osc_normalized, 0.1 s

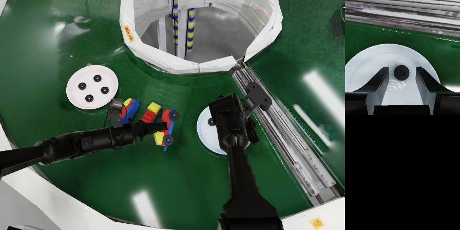R 511 -232 54, 34 -32 -89, -68 -73 0, 37. L 405 -16 131, 52 -84 -15, 18 28 -94, 31. Camera 168 -115 748, 41 13 -90, 27 -96 -1

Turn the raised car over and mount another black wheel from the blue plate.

[0.000, 0.001, -0.028, 0.000, 0.000, 0.000, 0.13, -0.003, -0.002, -0.002, 0.161, -0.253, -0.032, 1.00]
